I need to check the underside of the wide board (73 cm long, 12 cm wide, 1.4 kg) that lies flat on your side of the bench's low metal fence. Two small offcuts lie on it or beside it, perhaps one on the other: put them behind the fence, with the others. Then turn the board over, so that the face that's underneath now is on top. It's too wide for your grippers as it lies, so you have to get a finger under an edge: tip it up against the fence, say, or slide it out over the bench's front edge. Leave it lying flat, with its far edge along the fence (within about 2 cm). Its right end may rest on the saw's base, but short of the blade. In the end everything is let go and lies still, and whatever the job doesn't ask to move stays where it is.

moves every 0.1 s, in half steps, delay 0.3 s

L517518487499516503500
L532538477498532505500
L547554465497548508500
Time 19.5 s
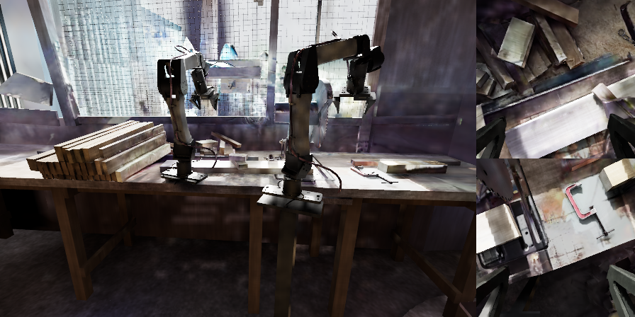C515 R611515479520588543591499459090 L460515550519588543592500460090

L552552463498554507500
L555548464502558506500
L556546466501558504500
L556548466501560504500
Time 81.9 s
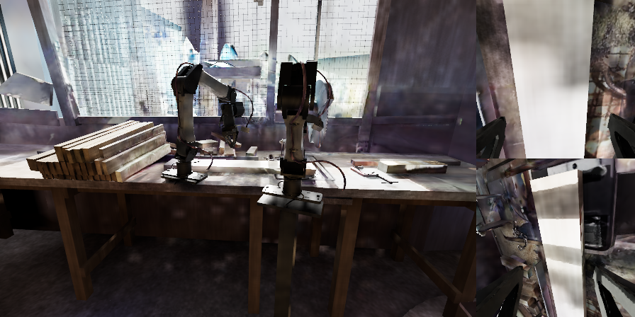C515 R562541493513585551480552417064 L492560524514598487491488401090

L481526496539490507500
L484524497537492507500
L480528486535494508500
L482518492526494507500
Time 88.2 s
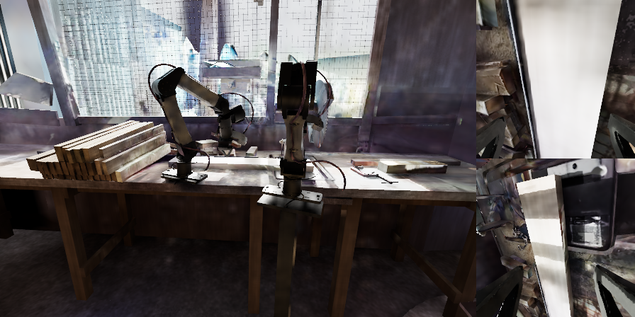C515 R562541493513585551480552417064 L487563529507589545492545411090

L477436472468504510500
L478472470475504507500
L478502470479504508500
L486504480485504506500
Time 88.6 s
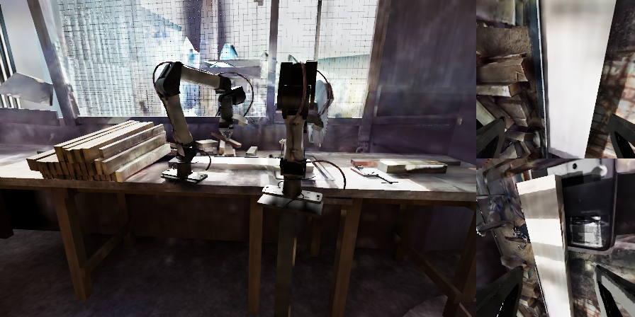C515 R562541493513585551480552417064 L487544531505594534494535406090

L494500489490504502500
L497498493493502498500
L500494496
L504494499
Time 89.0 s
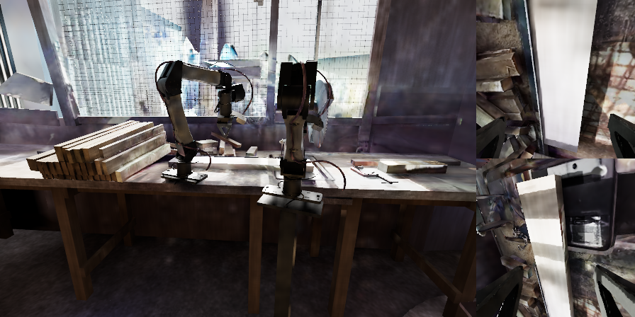C515 R562541493513585551480552417064 L484543528501596527492527404090

L504492500
L503494503
hold
hold
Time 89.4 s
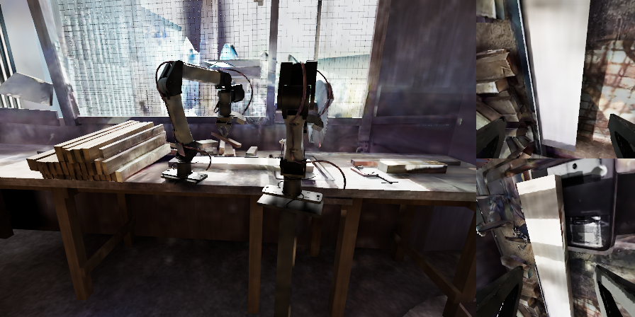C515 R562541493513585551480552417064 L484543527501597524491524403090

hold
hold
hold
hold
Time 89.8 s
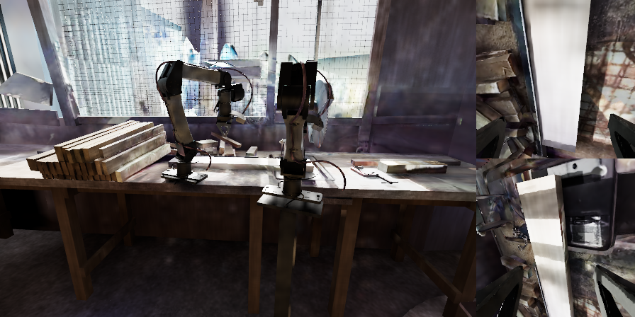C515 R562541493513585551480552417064 L484542527502597524491524403090

hold
hold
hold
hold
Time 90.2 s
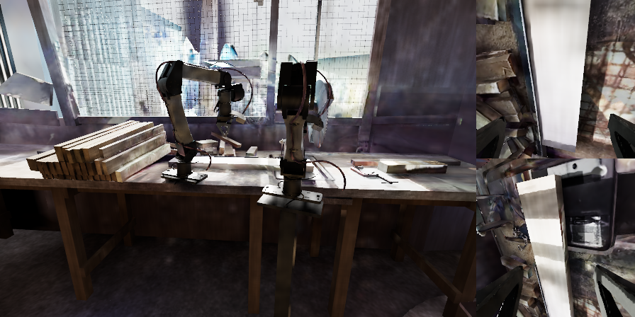C515 R562541493513585551480552417064 L484542527502597524491524403090

hold
hold
hold
hold
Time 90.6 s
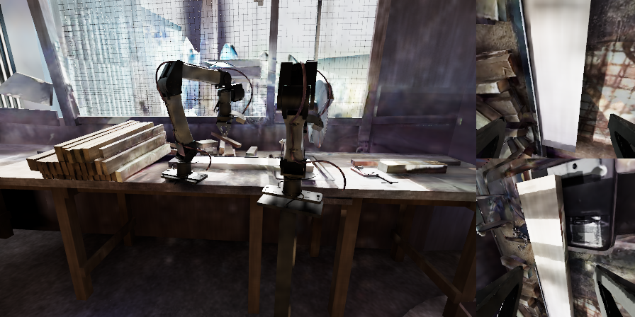C515 R562541493513585551480552417064 L484542527502597524491524403090

done
